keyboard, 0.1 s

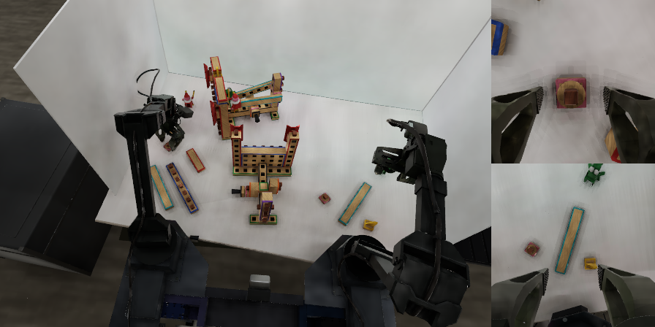R 415 738 390, 7 98 19, 93 1 -38, 54. L -302 973 650, -17 97 -19, -74 0 67, 61. Camera 996, 1 87 50, 100 -1 0

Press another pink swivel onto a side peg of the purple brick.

R> r1 L> f1
